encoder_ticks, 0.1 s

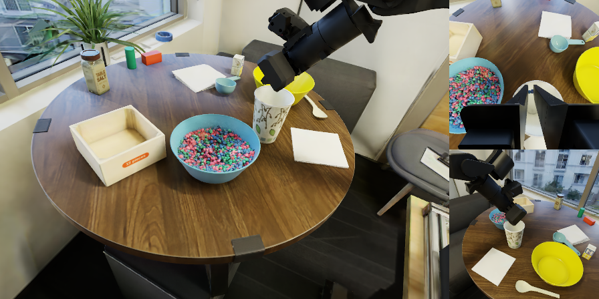R joints 4 129 120 -44 6 8, 582 23 150, 62 -5 -79, -11 -99 -2, 6. Camera 425 509 397, 32 -67 -67, -86 -51 10
2093,3514,3415,1553,2111,2143,6

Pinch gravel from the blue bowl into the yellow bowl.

2021,3517,3426,1542,2084,2103,0
